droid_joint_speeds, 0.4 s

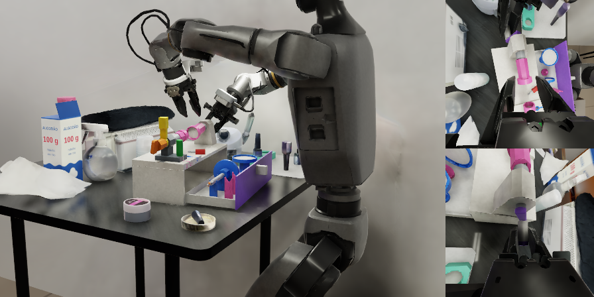R joints -62 -57 76 44 29 -40 46, 359 -138 98, 31 65 -70, 86 13 50, 16. L joints -104 27 -89 39 -52 38 -71, 329 -25 170, -11 -46 -88, -99 2 12, 32. Camera -322 1008 340, 47 -86 -21, -88 -48 1

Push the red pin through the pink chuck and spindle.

[0.14, -0.51, 0.04, -0.83, -0.08, 0.23, -0.30, 0.84, -0.16, 0.32, -0.26, -0.71, 0.57, -0.80, -0.14, 0.61]
